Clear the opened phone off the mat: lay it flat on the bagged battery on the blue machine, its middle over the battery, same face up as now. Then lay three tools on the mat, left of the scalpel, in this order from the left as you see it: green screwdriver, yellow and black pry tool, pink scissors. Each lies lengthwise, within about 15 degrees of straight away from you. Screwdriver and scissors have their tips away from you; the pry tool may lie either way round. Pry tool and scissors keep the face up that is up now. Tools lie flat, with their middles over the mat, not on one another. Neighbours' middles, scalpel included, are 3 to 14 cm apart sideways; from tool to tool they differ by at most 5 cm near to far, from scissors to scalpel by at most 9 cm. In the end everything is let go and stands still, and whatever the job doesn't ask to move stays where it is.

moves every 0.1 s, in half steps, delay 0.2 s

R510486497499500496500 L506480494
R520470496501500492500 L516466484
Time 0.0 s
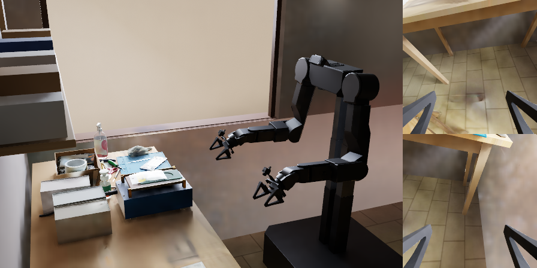C521 R516727768416552483469481593099e626704812 L561726637423551462466517592099e675704670

R531440490499500489500 L518448479
R541430486498500487500 L524448468
R534436486498500493500 L523462470
R535434484497500490500 L523468476
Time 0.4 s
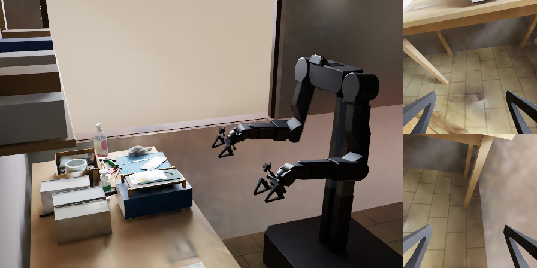C521 R522721768423562485468484593099e627704812 L563719636423551463466516593099e675704669

R544438483499500485500 L522470478
R541428480495500490500 L524466474
R539422479495500490500 L524464472
R539422479496500488500 L524462474
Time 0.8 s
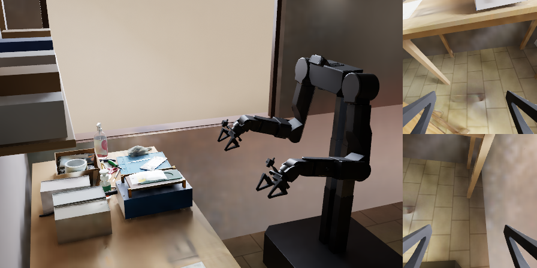C521 R530712767431571486467487594099e626704811 L565713633423551463466516593099e677703667

R531416477496500492500 L523466476
R531416479494500492500 L524464474
R535444478496500488500 L525488477
R519460481 L519492481
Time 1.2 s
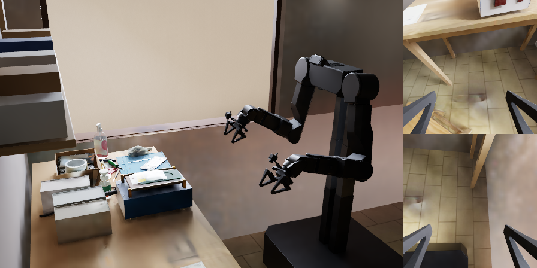C521 R539701765442581487467491594099e624704808 L567707631423551463466516593099e678702664

R506474487e503484484 L517498487
R500472500e507480486 L512488489
R500468500 L510480489
R516458503500504494500 L514474484
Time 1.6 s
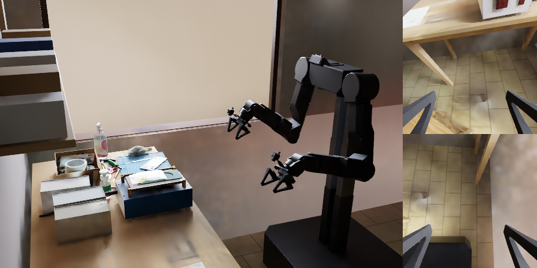C521 R541697762444582485465493593099e618701810 L568706630422550462466517592099e680701664

R514460496e294314725 L513482486
R525448519521492494500e233224719 L518472479
R543456523518496485500e265214629 L518468479
R550452509512496483500e317256552 L519464477
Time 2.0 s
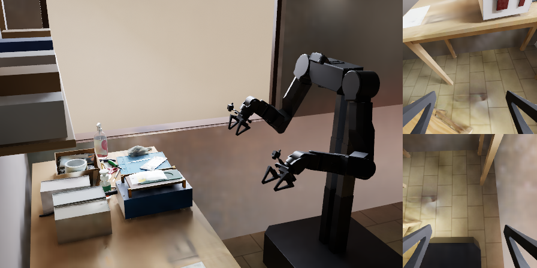C521 R542691759446582482469501595099e603687823 L569704630423551463466516593099e680699663

R545452517513498487500e369300519 L518470479
R537438521512500489500e402320496 L520460477
R543432498504494487500 L524450474
R527448484501492496500 L517456476
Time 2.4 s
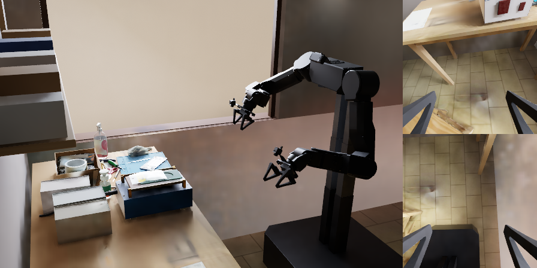C521 R550683763459590489472499596099e572647836 L571699628423552463466516593099e681698661

R512476489499494502500e483466488 L511474480
R508498496 L508490490
R508496494 L506490489
R504494493 L506490489
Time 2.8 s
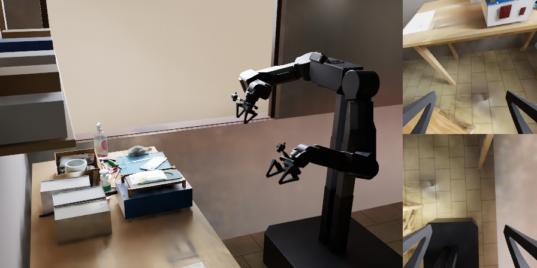C521 R552677761460591488470499595099e566634834 L572695626423551463466516593099e682697659

R504494495 L506490489
R502494494 L505492491
R502494494 L504492495
R499496496 L501496498
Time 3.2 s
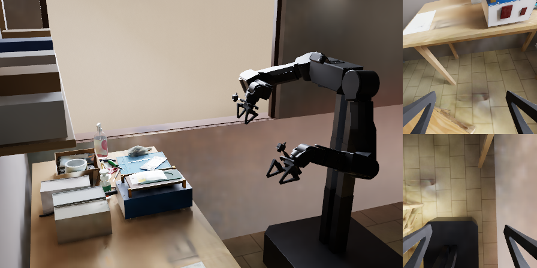C521 R553677761461591488469499595099e566634834 L573694626423551462466517592099e682697659

R499496496 L501496498
R499496497
R501496498
R501496498
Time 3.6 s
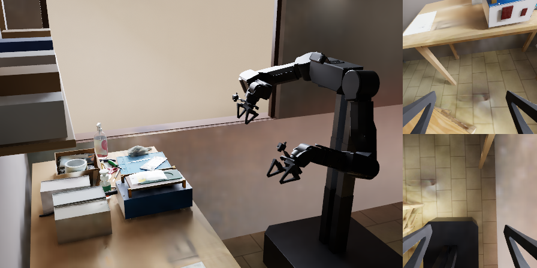C521 R553677761461591488469499595099e565634833 L573694625423551462466517592099e682696659

R500496500
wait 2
B505499501
B510498503
B514498504
B518497505
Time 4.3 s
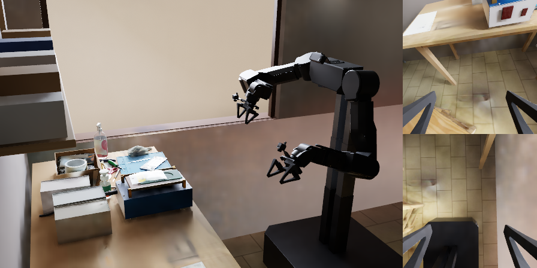C521 R553677760460591487468500595099e564634833 L573694625423551462466517592099e681696658

B520497505
B520497505
B521497505
B521497505
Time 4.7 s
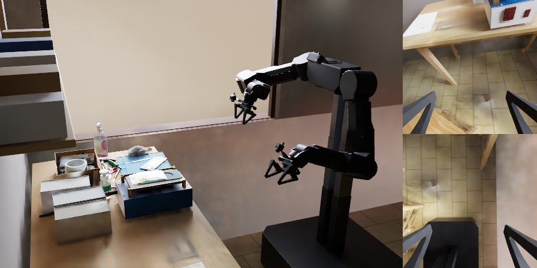C521 R549677758460591487468500595099e561634831 L570694623423551461465517592099e679696658

B521497505
B521496505
B520496505
B520496506
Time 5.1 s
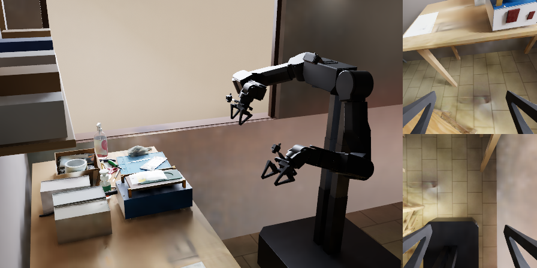C521 R544677756461591486467500594099e554634829 L566694621424551460464517592099e674696656

B520497506
B520497505
B521497505
B521497505
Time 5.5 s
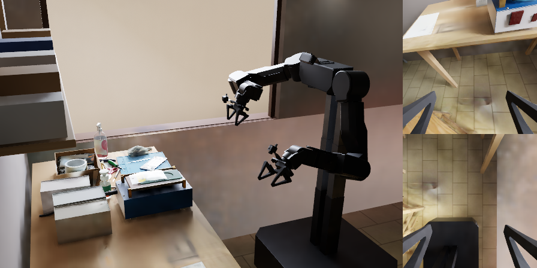C521 R539677753461591486465500594099e548634826 L563694618424551459463517591099e670696655

B521496505
B521496505
B520496506
B520497506
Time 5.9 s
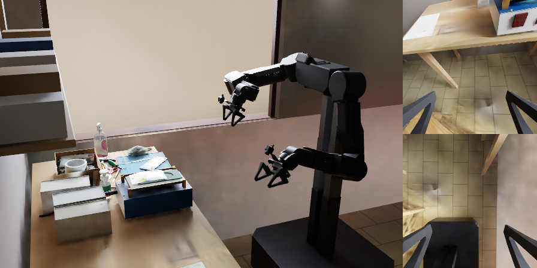C521 R534677751461591486465500594099e543634824 L559694616424551459462517591099e667696654

B520497505
B520497505
B520497505
B521496505
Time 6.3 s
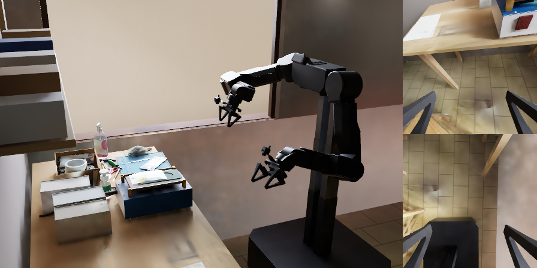C521 R529677748461591485464500593099e538634822 L556694614425551458461517590099e663696653

B521496505
B521496506
B521497505
B520497505
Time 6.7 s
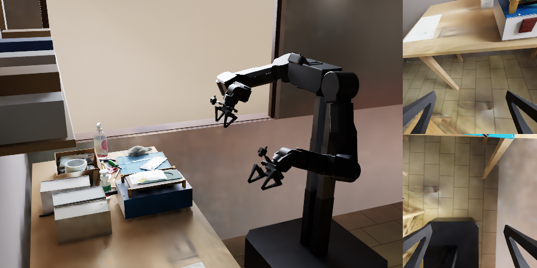C521 R524677746461591485463500593099e532634819 L552694612425551457460517590099e659696652

B520497505
B520497505
B520496505
B521496506
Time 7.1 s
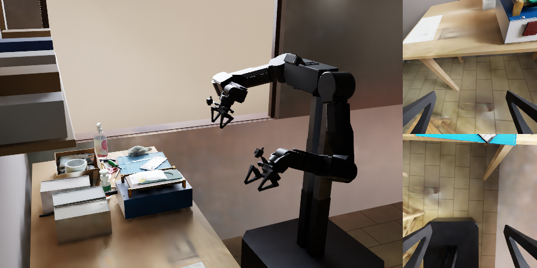C521 R520677743461591484462500592099e526634816 L549694609426551457459517590099e655696650

B521496506
B521497505
B521497505
B520497505
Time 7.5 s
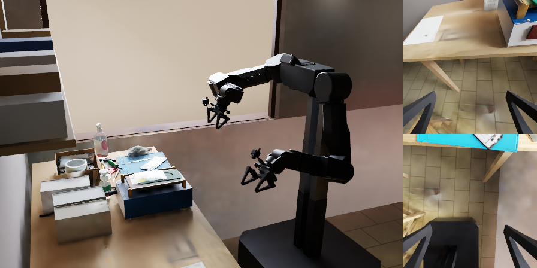C521 R515677740462591484461500592099e521634814 L545694607426551456458517589099e651696649

B520497505
B520496506
B520496506
B520496505
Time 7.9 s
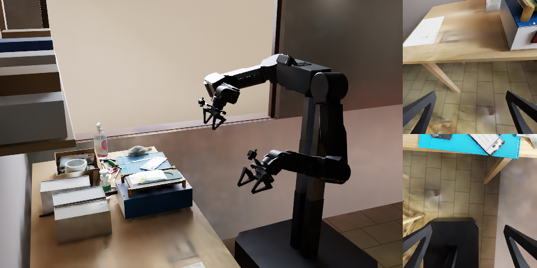C521 R509677737462591484460500592099e514634811 L542694604427551455457517589099e647696647

B521497505
B521497505
B521497505
B521497505
